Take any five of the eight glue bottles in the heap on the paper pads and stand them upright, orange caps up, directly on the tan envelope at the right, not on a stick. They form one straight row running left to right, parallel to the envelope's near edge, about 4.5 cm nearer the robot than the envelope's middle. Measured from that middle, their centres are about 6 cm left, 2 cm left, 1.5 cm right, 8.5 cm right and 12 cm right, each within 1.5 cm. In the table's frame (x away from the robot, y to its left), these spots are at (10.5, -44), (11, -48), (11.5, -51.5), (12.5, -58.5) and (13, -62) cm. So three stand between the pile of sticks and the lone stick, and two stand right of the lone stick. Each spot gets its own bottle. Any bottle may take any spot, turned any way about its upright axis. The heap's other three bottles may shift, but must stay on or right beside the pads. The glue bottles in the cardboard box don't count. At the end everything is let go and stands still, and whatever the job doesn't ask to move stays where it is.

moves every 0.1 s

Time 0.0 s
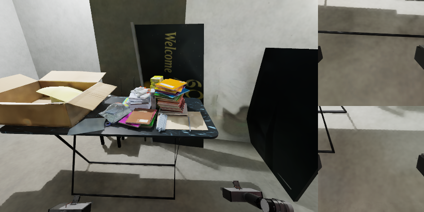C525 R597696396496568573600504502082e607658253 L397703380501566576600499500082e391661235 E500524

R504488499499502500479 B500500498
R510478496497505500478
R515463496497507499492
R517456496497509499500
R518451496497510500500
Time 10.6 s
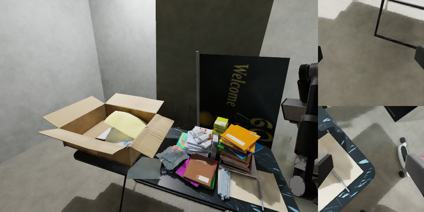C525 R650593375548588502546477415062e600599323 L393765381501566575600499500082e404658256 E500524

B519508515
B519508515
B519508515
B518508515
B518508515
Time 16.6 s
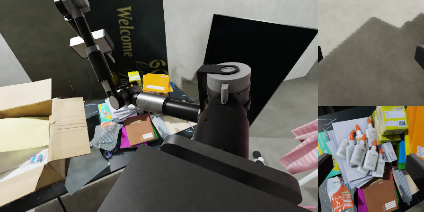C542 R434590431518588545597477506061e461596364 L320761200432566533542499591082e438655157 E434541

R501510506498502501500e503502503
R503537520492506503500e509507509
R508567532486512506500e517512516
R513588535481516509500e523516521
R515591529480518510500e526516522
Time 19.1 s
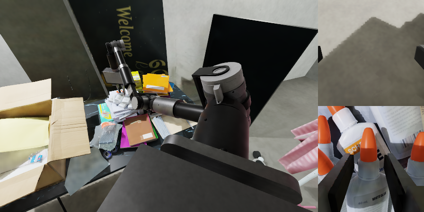C542 R440651449507600503597494478021e478609375 L320761200432566533542499591082e438655157 E434541

R501500500499500500475
R501499500500500500485
R500500500500500500485
R500500500500500500486
R500491498501499500490
R500483497501499501490
R504473493503496505490
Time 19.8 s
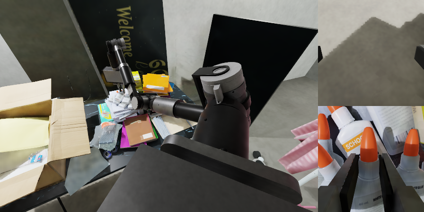C542 R441647448505600504598496480016e478610375 L320761200432566533542499591082e438655157 E434541

R508466489505492508490
R512464486507490510490
R515466484507489511490e516522495
R516470485508489512490e519521497
R518471486508489512490
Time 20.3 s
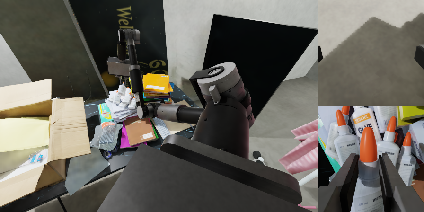C542 R447628439483597515599517501016e484619371 L320761200432566533542499591082e438655157 E434541

R519473484508489511490
R520473484508489511490
R520474484508489512490
R521474484508489512490
R521475483507489512490
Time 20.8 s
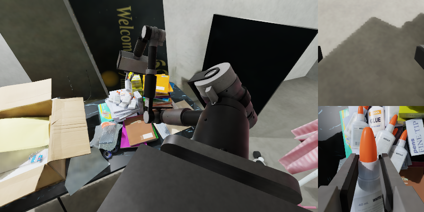C542 R457614430458588523590536526016e490626370 L320761200432566533542499591082e438655157 E434541

R521475484507489512490
R521475484508489512490
R521476484507490512490
R516483489505493508490
R511489494503496505490e509501506
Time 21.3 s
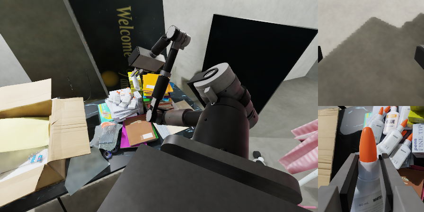C542 R467603422439576523575547546016e493626372 L320761200432566533542499591082e438655157 E434541

R505495497502498503490e508502504
R502499500
hold
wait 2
R500500500500499500490e500499500
R501500499500497502490e499500499
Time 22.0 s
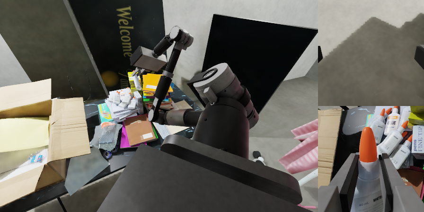C542 R468602422437574523573548548016e495627372 L320761200432566533542499591082e438655157 E434541

R502501498502494505490e498502496
R504503498503491507490e498503493
R506505497504489509490e497504491
R509505496506488512490e497505489
R512507496508488513490e497506487
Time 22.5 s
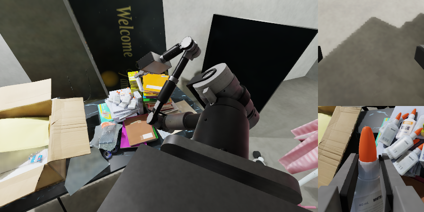C542 R471604420422560516554552566016e494629368 L320761200432566533542499591082e438655157 E434541

R515509496510490514490e498507486
R518511496512491516490e498508484
R522513496513493516490e499509484
R526515495515496516490e500509484
R529517494517499514490e500510482
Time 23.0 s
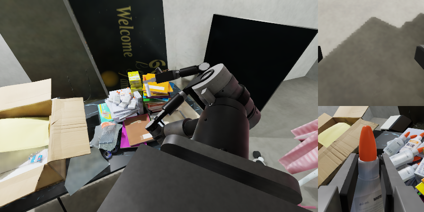C542 R482610417407532517530542586016e493634360 L320761200432566533542499591082e438655157 E434541

R532520492517502513490e501510482
R534521491517504511490e502510482
R534522489517506509490e503510482
R534522487516508507490e502509482
R533521487515509505490e502508483
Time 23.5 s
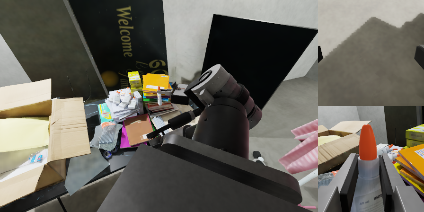C542 R500621412406508533534516593016e494639351 L320761200432566533542499591082e438655157 E434541

R530519486513509502490e503507485
R526517486511509501490e502506486
R521514488509508500490e502505488
R515511491506506500490e502504491
R509506495504503500490e501502495
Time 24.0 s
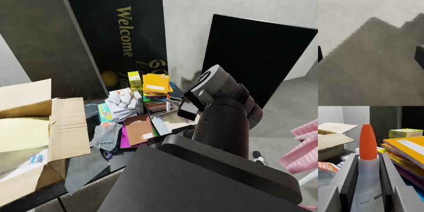C542 R511628406411500546546501589016e495642345 L320761200432566533542499591082e438655157 E434541

R503502498e501500499
hold
hold
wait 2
R502507503e503501499
R507527510e509506495
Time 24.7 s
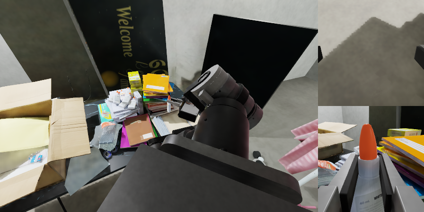C542 R512631407411500546546499589016e496643344 L320761200432566533542499591082e438655157 E434541

R511551515500500502490e517510491
R512569515e521513488
R509574510e523513488
R505565504e520511489
R501542500e513506492
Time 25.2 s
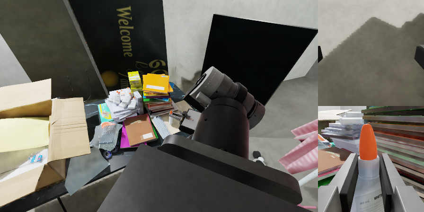C542 R516664413411498546546500589016e505648339 L320761200432566533542499591082e438655157 E434541

R500516499e505502497
R500503499
hold
hold
hold
R500499500499500500517
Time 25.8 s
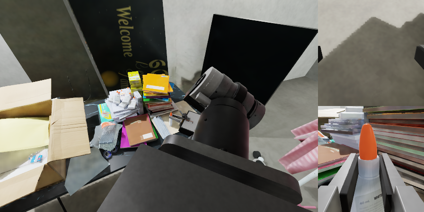C542 R516667412411498546546500589020e506649338 L320761200432566533542499591082e438655157 E434541

R500499500499500500517
R504496499500500500506
R507493497
R512483497498500499500
R516475497496500498500
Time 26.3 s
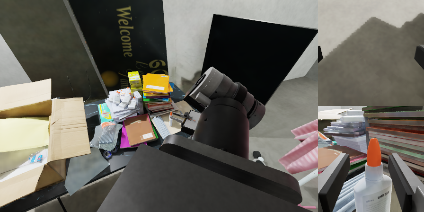C542 R520662411411500546546503589032e507649340 L320761200432566533542499591082e438655157 E434541

R516463502494500495500
R513454507491500494500
R507449514489501493506
R502448517488501492506
R496450519487500491500
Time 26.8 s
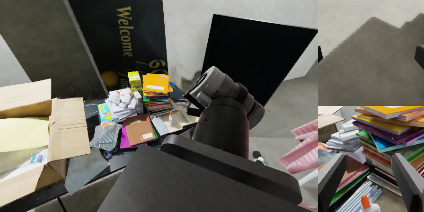C542 R524639416412520544547516587038e509645354 L320761200432566533542499591082e438655157 E434541

R491453520486500490500e509489530
R485456519486500490500e510489526
R482461517486500490500
R479465516486500490500
R476467516486500490500
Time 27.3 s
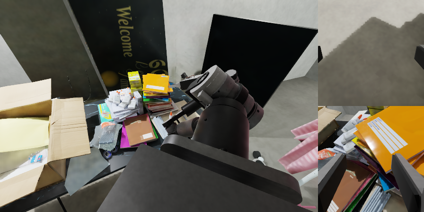C542 R515619425418546534551532580038e512638369 L320761200432566533542499591082e438655157 E434541

R478473514487500492500e510487523
R481477511490500493500e512490518
R490489506495500495500
R497495502
hold
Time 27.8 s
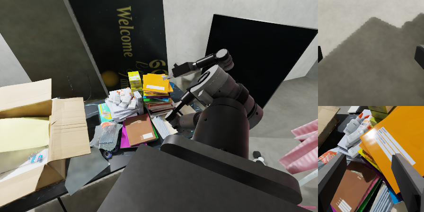C542 R509612429422556528554537575038e515633376 L320761200432566533542499591082e438655157 E434541

Re505502499
Re505502499
hold
hold
hold
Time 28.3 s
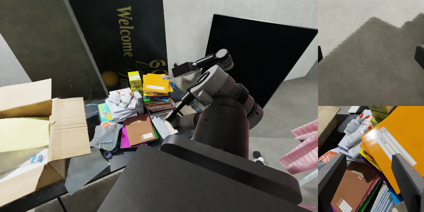C542 R508611429422556528554538575038e515634376 L320761200432566533542499591082e438655157 E434541

hold
R497500502498500500500e500499501
R487502506494500500500e495497501
R474504510490499500500e489495501
R461506512486499499500e484493501
R449509514483500497500e479491500
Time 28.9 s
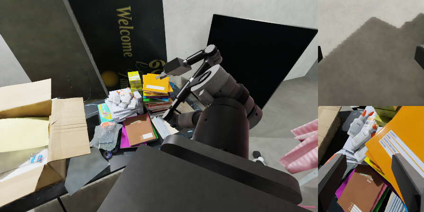C542 R496614434423561517555550567038e511631376 L320761200432566533542499591082e438655157 E434541

R439511513481501494500e476489500
R431514511480501490500e473487500
R427518508481502486500e472485500
R427520504484504482500e472484500
R430522501487506479500e472483499
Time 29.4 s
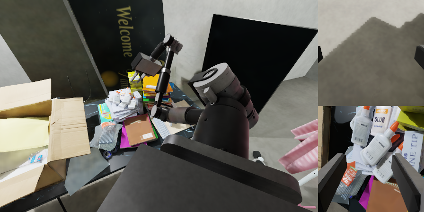C542 R460624440441581498573554543038e497624377 L320761200432566533542499591082e438655157 E434541

R437524500491508476500e473482500
R446523500496510475500e475482500
R456521502501511475500e477482500
R466518504504511476500e479482500
R475514507507511478500e482483501
